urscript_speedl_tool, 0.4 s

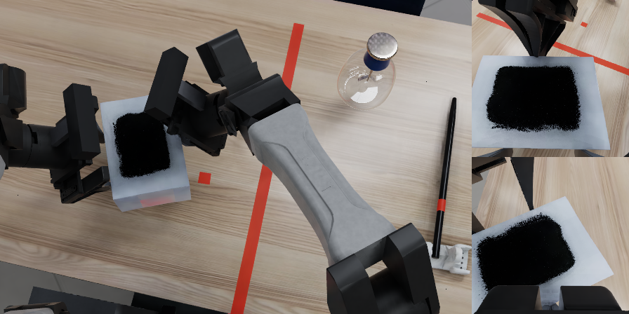R -74 808 274, -69 72 7, 21 11 97, 0. L -202 800 236, 70 70 15, 22 -1 -98, 74. Camera 910, 0 96 30, 100 0 0

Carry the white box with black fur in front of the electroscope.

speedl(in_tool([-0.073, -0.017, -0.084, -0.09, 0.00, 0.11]), a=5) # right
rq_move(255) # right
speedl(in_tool([0.061, 0.033, 0.074, -0.12, 0.01, 0.10]), a=5) # left
rq_move(0) # left
